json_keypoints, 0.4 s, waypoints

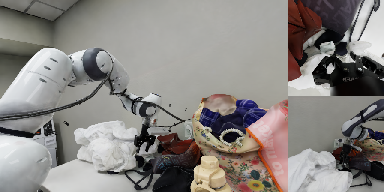R 650 160 95, -10 31 -94, -95 25 18, 63. Camera -60 -444 427, 79 62 -1, 61 -78 -8
{"arm": {"points": [661.7, 122.4, 208.4, 689.7, 149.7, 87.6, 610.7, 170.4, 102.5]}}

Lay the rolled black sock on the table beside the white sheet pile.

{"arm": {"points": [657.0, 140.9, 154.9, 687.7, 170.3, 35.1, 608.2, 192.2, 49.4]}}
